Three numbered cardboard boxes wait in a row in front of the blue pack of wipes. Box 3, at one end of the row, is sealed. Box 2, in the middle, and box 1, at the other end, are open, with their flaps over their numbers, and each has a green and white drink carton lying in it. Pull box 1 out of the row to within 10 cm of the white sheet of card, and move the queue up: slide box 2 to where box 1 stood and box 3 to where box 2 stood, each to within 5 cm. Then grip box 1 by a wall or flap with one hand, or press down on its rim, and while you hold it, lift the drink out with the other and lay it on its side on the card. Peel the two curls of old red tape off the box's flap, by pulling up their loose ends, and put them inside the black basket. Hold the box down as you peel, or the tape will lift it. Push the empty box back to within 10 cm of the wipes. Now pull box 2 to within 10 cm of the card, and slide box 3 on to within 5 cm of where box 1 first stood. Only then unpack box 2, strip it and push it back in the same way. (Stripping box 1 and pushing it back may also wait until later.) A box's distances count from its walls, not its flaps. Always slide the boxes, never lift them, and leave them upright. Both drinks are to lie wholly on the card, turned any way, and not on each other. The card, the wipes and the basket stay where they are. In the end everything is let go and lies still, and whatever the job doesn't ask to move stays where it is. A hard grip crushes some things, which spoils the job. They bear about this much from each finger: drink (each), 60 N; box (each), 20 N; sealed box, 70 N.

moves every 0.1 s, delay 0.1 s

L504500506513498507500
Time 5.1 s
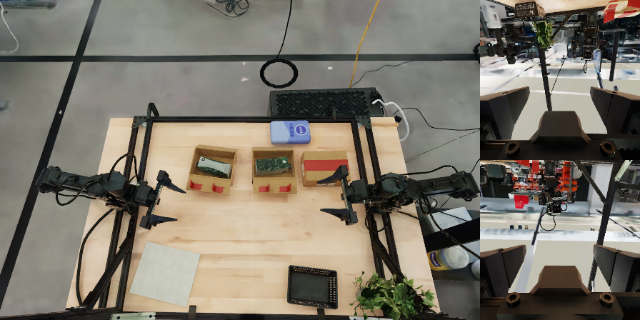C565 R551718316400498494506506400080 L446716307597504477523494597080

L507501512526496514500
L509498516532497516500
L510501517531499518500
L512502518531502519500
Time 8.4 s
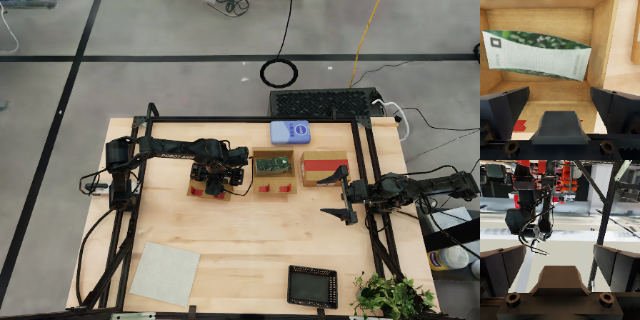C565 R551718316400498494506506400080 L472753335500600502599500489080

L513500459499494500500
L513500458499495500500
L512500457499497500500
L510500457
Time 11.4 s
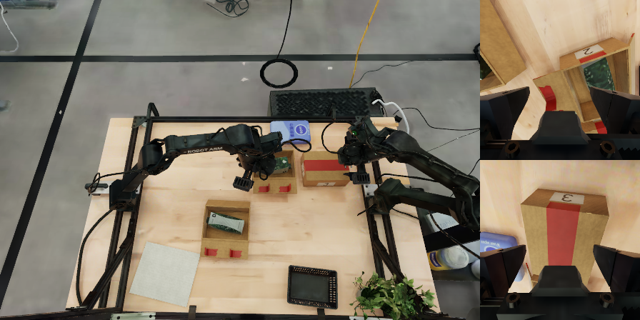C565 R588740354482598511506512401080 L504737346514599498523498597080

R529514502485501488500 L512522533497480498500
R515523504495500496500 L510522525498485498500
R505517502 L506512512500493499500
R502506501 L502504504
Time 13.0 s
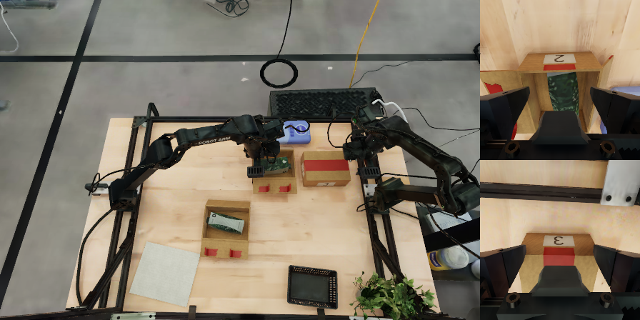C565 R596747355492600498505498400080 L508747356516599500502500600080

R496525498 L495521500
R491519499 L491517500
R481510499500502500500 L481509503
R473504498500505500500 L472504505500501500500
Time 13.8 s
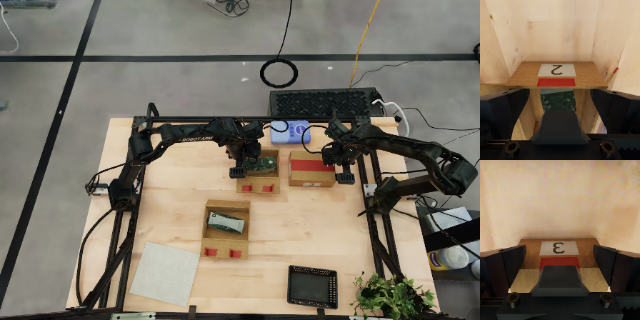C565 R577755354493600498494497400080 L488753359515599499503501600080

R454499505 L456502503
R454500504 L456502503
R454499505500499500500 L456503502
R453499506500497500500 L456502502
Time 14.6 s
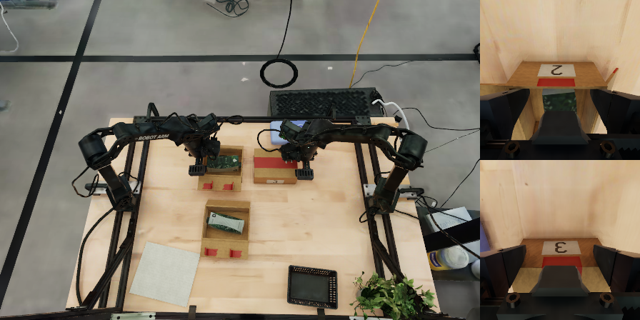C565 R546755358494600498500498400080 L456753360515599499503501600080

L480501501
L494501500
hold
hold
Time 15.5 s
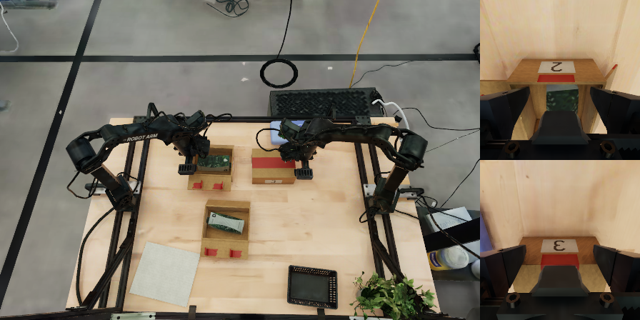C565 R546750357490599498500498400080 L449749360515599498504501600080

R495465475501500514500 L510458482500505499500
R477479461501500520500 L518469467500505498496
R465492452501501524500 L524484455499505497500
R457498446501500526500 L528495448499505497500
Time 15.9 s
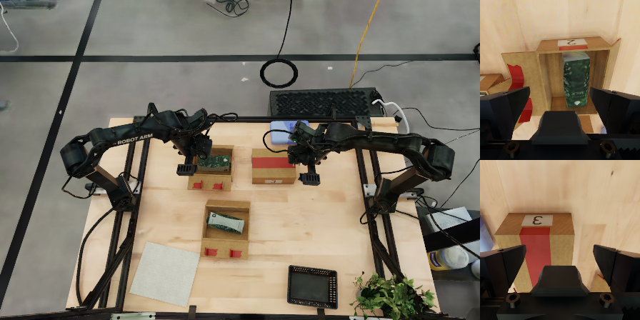C565 R539741343466594499501499400080 L456737348517599497512501599077

R456498446501501527500 L528497447499504498500
R457498445501501527500 L529498446500504498500
R457498445501501526500 L530499445499505498500
R456498446501500526500 L529501446499505497500
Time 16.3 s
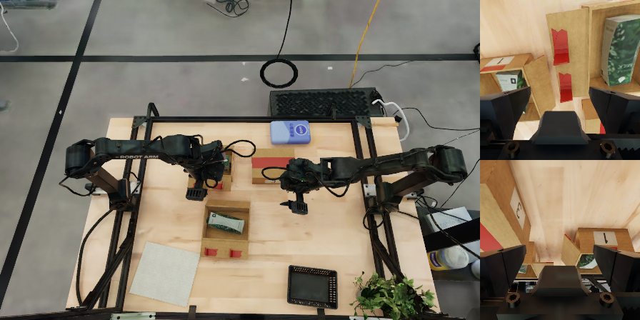C565 R521741320434575501500501400080 L467736327519598496518501598076

R455499447501501527500 L528503446499504497500
R456505457501501524500 L523511452500504498500
R457509466501501522500 L517518460500503499500
R462512479500500517500 L511522471500502499500
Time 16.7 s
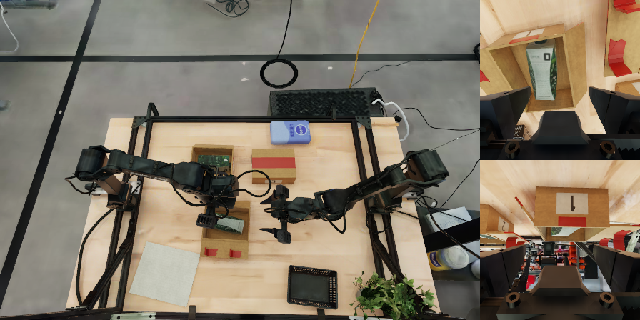C565 R503744303413549502499502400080 L476741308521598494524501597076

R467512485501500513500 L508522477500502499500
R481507495501501507500 L503513488
R494502498 L500504496
hold
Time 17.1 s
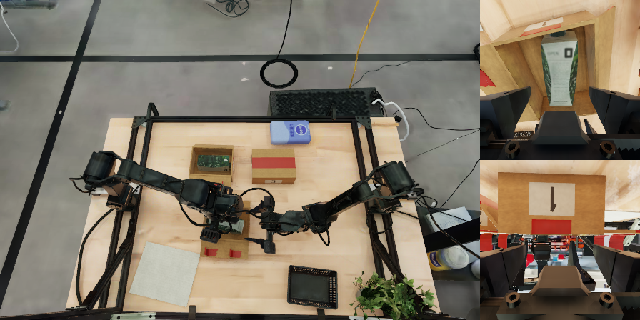C565 R495747299408538502498502400080 L478746302522597494525500597076

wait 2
R498506501 L502509501499500499500
R496511502 L504518502
R497513502 L503521501
R498510501 L502519498
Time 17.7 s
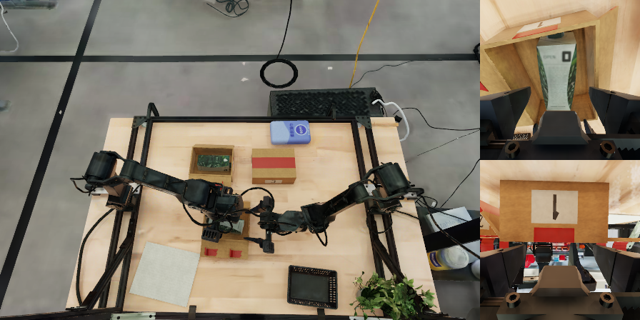C565 R494750300407538503497502400080 L479752303523597493525501597076

R500506500 L501518497
R501505500 L500518498
R502504500 L499512499500499501460
R501504500 L500505501500499501460
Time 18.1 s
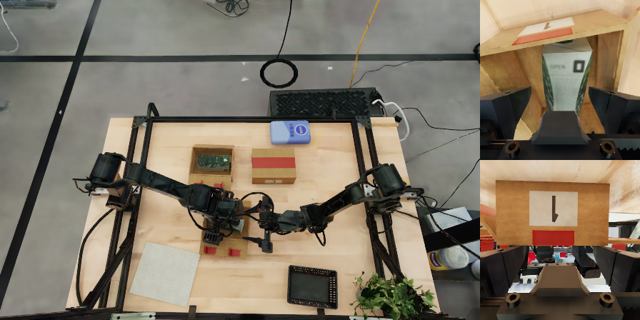C565 R493750300407536503497502400080 L479757302523597493525501597069

R502505500 L500500500500499500460
R502504500 L500500499500500500460
R501503500 L500500499500500500460
R501503500 L500500500500500500460
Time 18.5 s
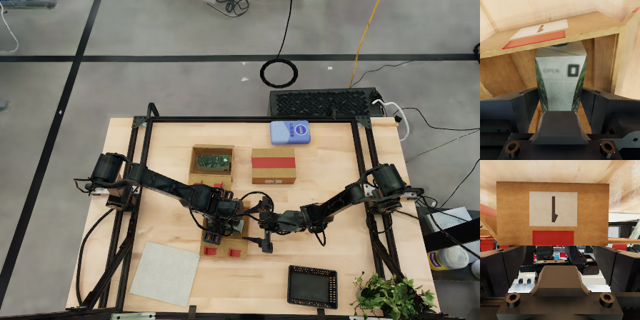C565 R493750300407536503497502400080 L479758303522597494524500597049

R501502500 L500500500500500500460
L501491500
L502482500
L502469500
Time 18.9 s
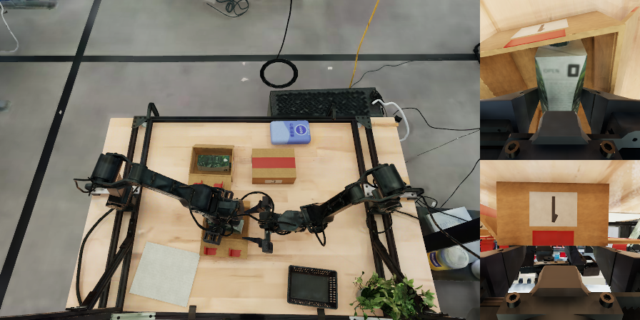C565 R493750300407536503497502400080 L479755302521597494524501597049

L501461500
L500454500
L499451500
L499457501
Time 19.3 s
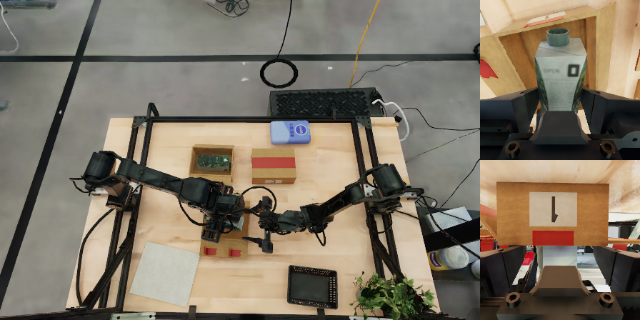C565 R493750300407536503497502400080 L479739302522597494524501597049

L500463500
L501479500
L501492501
hold
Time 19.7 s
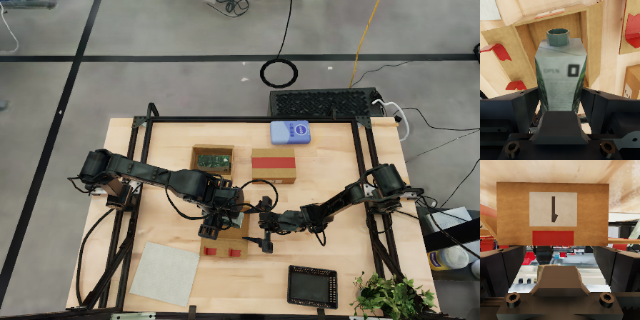C565 R493750300407536503497502400080 L479730302522597494524501597049

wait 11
L487500487
L475501475
L462503463
L458504459499499501490
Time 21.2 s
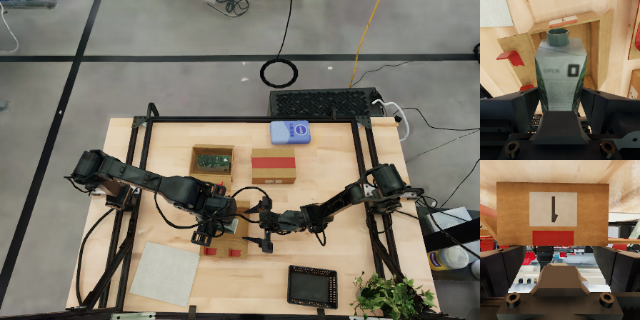C565 R493750300407536503497502400080 L470730294522597494524500597049

L456503457
L456502457
L455503458500499501490
L455502457
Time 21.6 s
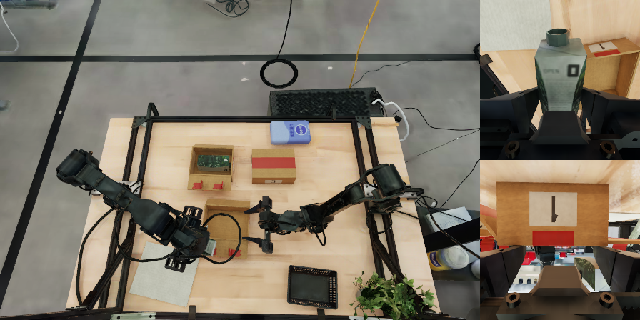C565 R493750300407536503497502400080 L453730276522597495523500597049

L455503457499499501490
L456503458
L457506458499498501490
L457509459
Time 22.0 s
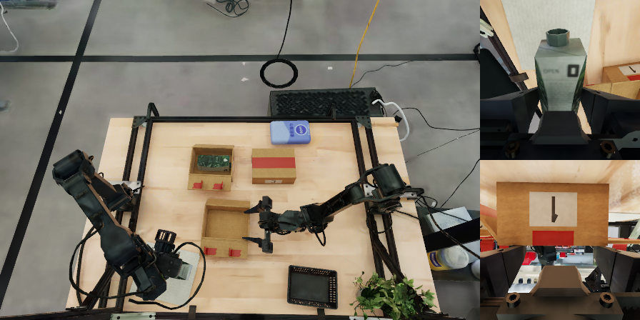C565 R493750300407536503497502400080 L435732260522597495522500597049

L469523469
L480536479
L492545490
L497546496
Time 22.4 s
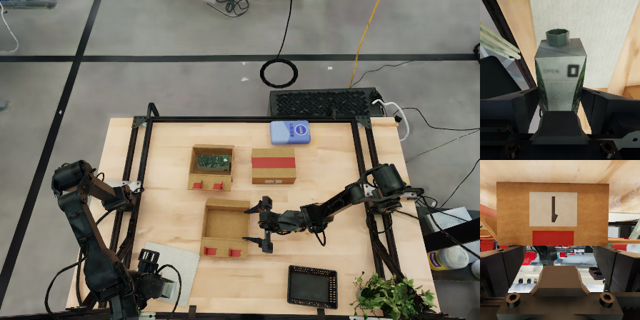C565 R493750300407536503497502400080 L426744250522597495522500598049

L500538500
L500529501
L500520500
L500517500
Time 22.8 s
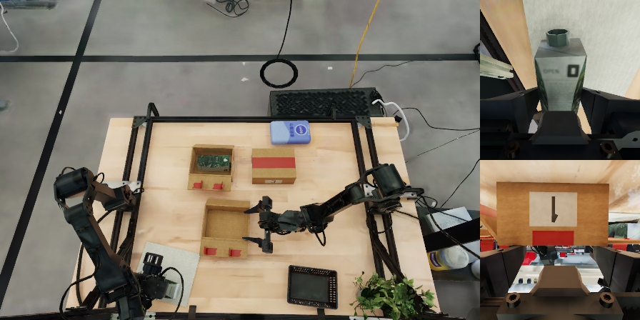C565 R493750300407536503497502400080 L426756250522597495521500598049

L500509500
L500504500
hold
hold
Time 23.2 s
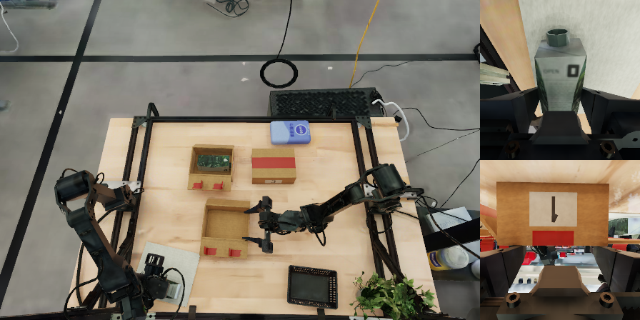C565 R493750300407536503497502400080 L426758250523597495521500598049

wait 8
L500500501500500500520
L500500501500499501520
L500500500500500500517
hold
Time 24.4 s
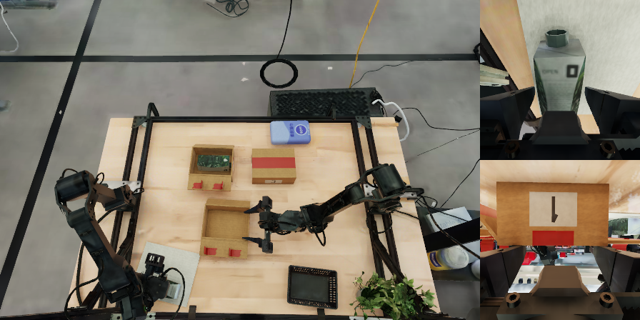C565 R493750300407536503497502400080 L426759251522597496521499598067

hold
hold
hold
R505489499502496497500 L498485500
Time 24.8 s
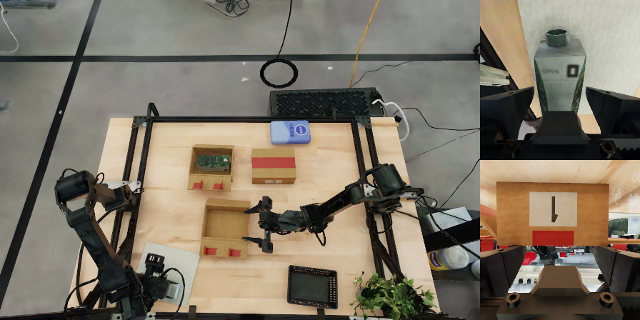C565 R493750300407536503497502400080 L426759250522597496521500598067

R509477499504491494500 L496470501
R517473494509484490490 L500464508500499500500
R521473489511478489490 L504466516
R527480485514473486486 L516480533500497500500
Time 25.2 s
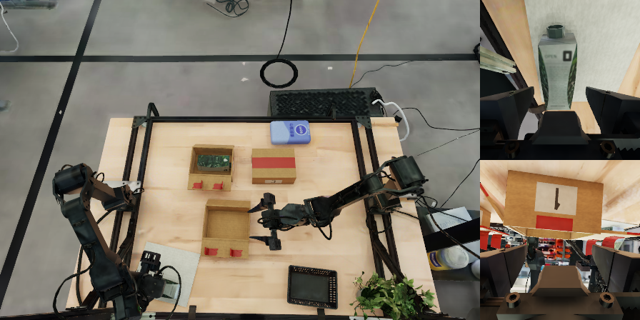C565 R501744298415551490519512403071 L426746253523597496520500598067

R530484484515472485491 L524493546500496500500
R532485483515471485487 L529500555501495500500
R532486483515471485491 L530500557501496500500
R532488483515471485487 L531499558500496499500
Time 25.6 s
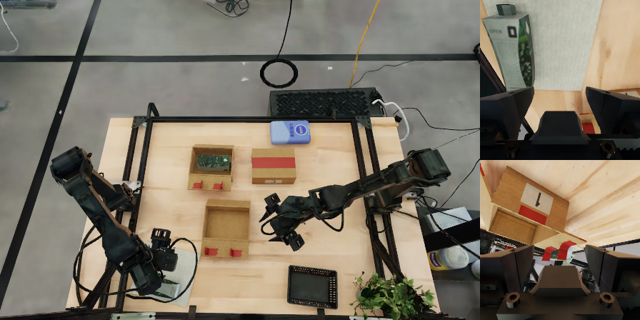C565 R514739292438573472559520422056 L437744273522597497514500599067

R533491484515471484491 L531500559500496499500
R533495485515471484486 L531500558501496499500
R533498485515471485491 L531501557501496500500
R534499485515470485487 L526505543500497500500
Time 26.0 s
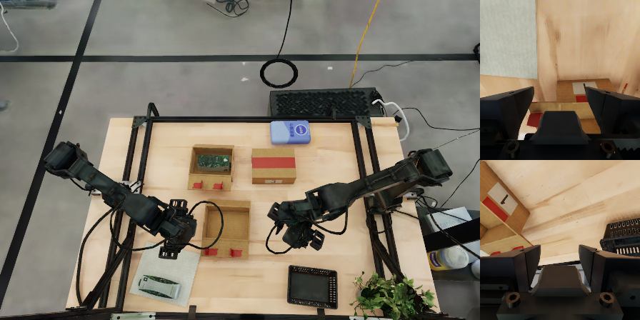C565 R527738286470590470589515457039 L449744296523597499508500600067

R534499485515471484491 L521509530500497500500
R530499487514473486488 L511506513
R527499488513475487493 L503503505
R514499494508486493500
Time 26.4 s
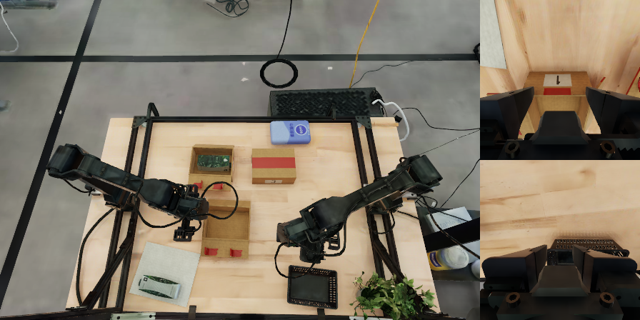C565 R540738281501598483600499496025 L454746304523597498506500600067

R503498497502496499500
R497497499
R498497500
R498496500
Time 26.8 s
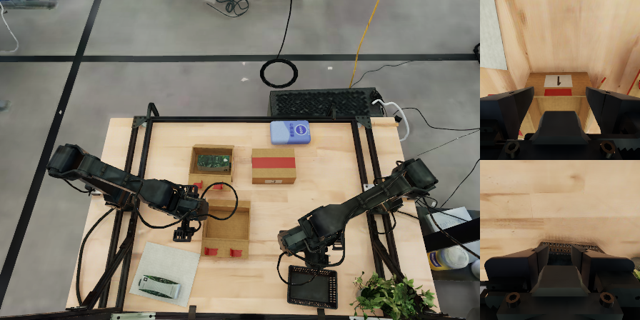C565 R542739280504599485600496500025 L454746304523597498506500600067

R498497499
R498498499
R498498500
hold
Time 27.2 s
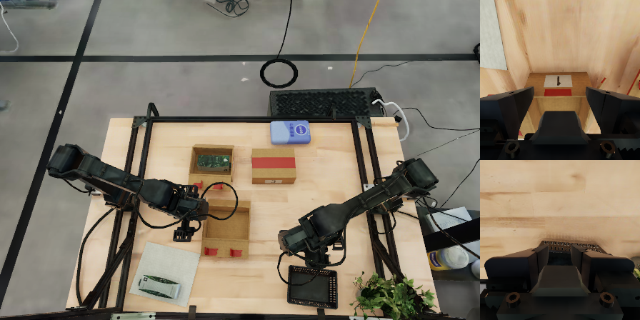C565 R541738280503599485600497500025 L454746304522597498506500600067

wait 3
L503511499
L505523498500498500500
L509524498
L513517499
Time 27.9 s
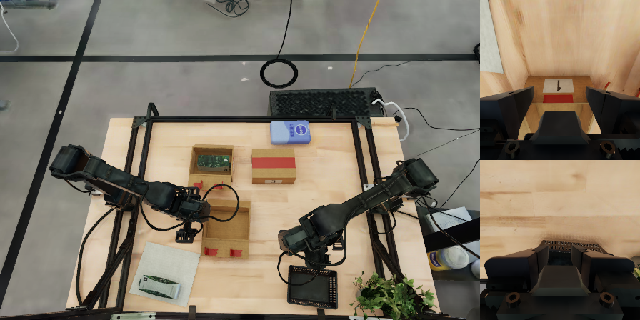C565 R541738280502599484600498500025 L455753303522597498504501600067

L523507499500498497500
L530502497500496494500
L539499496500494490500
L543498496499493489500
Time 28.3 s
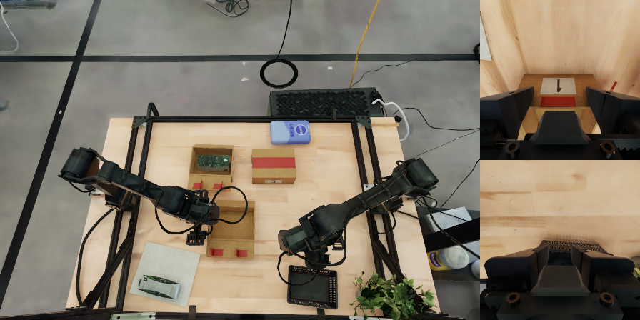C565 R541738280502599484600498500025 L464755302528596499501500600067

L546497498500496486500
L546497500500498483500
L546498501501499482500
L546497501501500483500
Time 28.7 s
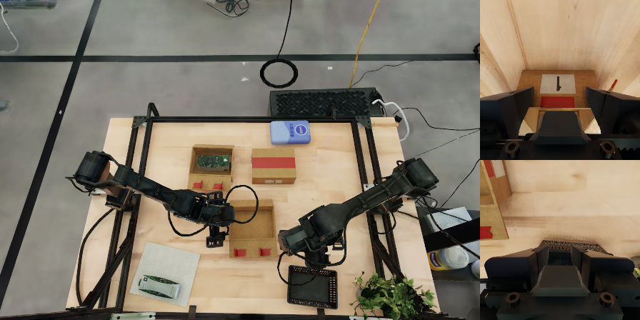C565 R541738280502599484600498500025 L485755302549587501496501600067

L545497502501500483500
L545497502501500482500
L546497503501502482500
L546496504500504483500
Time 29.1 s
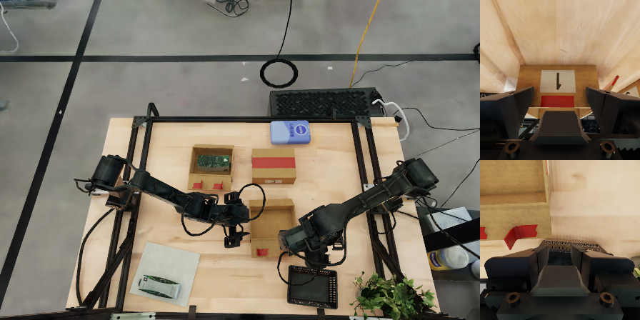C565 R541738280502599484600498500025 L500755303566575502496500600067

L540497506500504485500
L535498504500504487500
L520498502501503492500
L507499501501501497500
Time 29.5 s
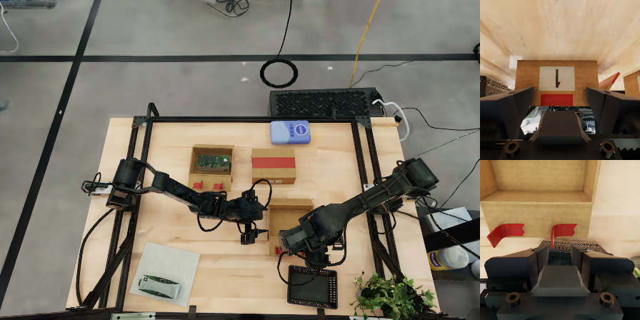C565 R541738280502599484600498500025 L517754305580559498502501600067

L497490501500500496500
L494479501500500492500
L499477502500500489500
L505480503500500488500
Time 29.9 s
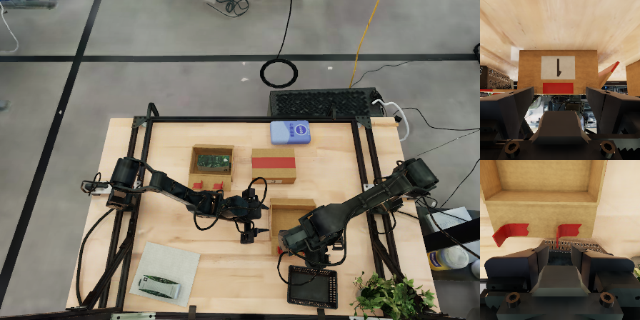C565 R541738280502599484600498500025 L516748304585552497503500600067

L514490505500500489500
L520496507500500490500
L514499505500500494500
L505499501
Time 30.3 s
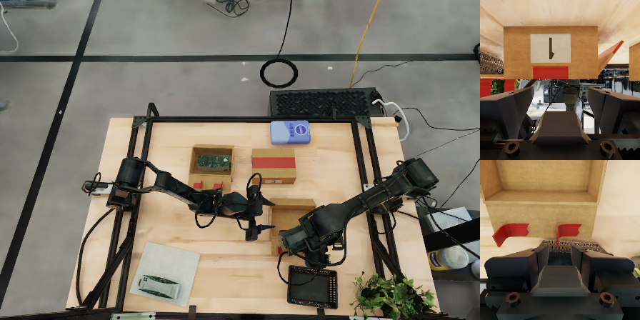C565 R541738280502599484600498500025 L522745307592540498503500600067

hold
hold
hold
hold
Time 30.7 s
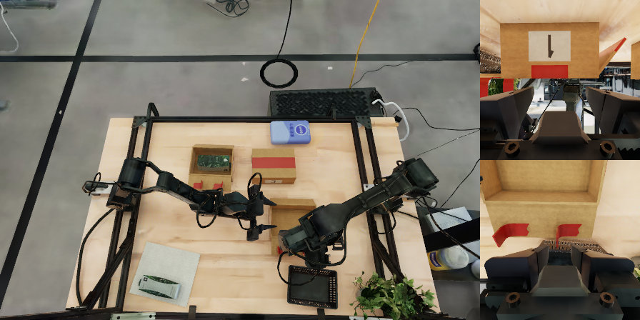C565 R541738280502599484600498500025 L522745307592540497503500600067

hold
R500510500 L501505499
R500519499 L502510497
R500523499 L502511498
R500522500 L501509499
R500514500501500500475 L500505500
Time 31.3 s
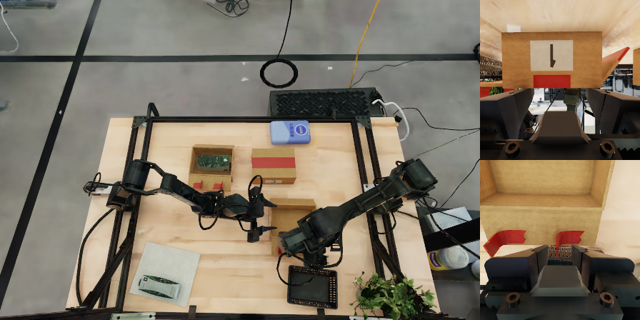C565 R541745280502599484600498500025 L522748306592540497503500600067

R500505500501500500475 L499504501
R499500499500500500487 L499503500
L499504500
L499503500
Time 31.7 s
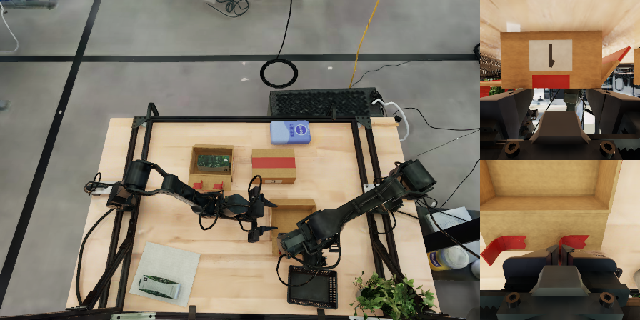C565 R541747280502599485600498500002 L523748306592539497503500600067

L498503500
R501498500500500504499 L499503500
R502495500500500509499 L499503500
R502495500500500511499 L499502500
R501495500501500512499
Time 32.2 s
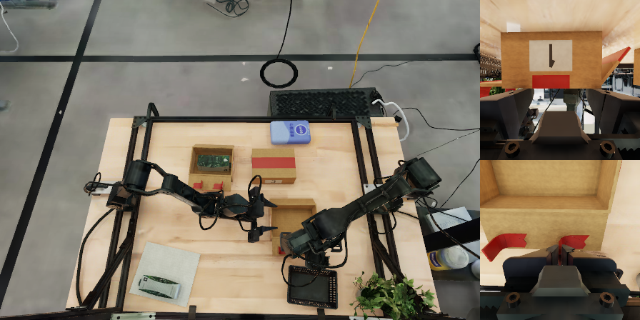C565 R542746280493599485600507500002 L523748306592539497503500600067

R501491500500500506499
R502487501500500499499
R500480500499500494499
R500478500500500492499
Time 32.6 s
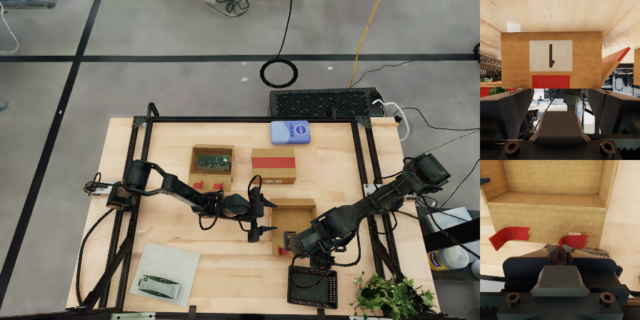C565 R542740280491598485600509500002 L522748306592539497503500600067

R500487500500500495499
R500496500
hold
hold
